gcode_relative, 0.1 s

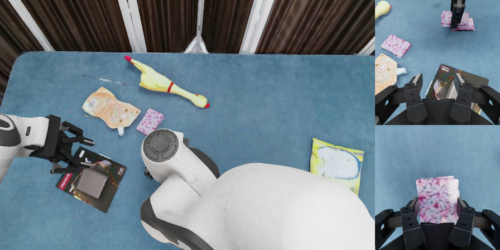R 379 39 50, -1 -2 -100, -6 -100 2, 56. L 424 272 133, 2 -60 -80, -100 -4 0, 52. Camera 232 -8 874, 36 1 -93, 4 -100 1

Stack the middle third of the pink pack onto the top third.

T1 G91 G1 X-6.4 Y-2.7 Z-0.8 A0.0 B0.0 C0.7 S16.2
